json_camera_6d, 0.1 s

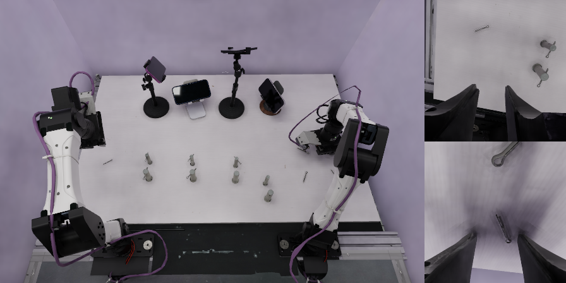R 460 24 1094, 0 54 84, -22 -82 53, 47. L -360 3 863, -11 4 99, 98 -18 11, 30. Camera 960, 0 -52 -85
{"right": {"position": [0.460, 0.024, 1.094], "rotation": [-0.975, 0.188, -0.116, -0.221, -0.819, 0.530], "gripper": 0.047}, "left": {"position": [-0.360, 0.003, 0.863], "rotation": [-0.182, -0.983, 0.019, 0.978, -0.179, 0.111], "gripper": 0.030}}

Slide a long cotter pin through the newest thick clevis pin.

{"right": {"position": [0.460, 0.025, 1.099], "rotation": [-0.975, 0.188, -0.120, -0.223, -0.825, 0.519], "gripper": 0.043}, "left": {"position": [-0.360, 0.003, 0.863], "rotation": [-0.182, -0.983, 0.018, 0.978, -0.179, 0.110], "gripper": 0.030}}
